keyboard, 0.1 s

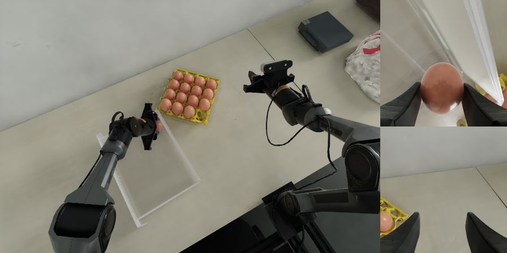R 227 582 441, -23 42 88, 97 1 25, 48. L -141 723 305, 22 89 41, 3 -43 90, 42. Camera 755, -1 92 39, 100 1 0

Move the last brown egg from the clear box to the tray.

R> x1 L> d7 r18 s1 i1 e1 j3 x7
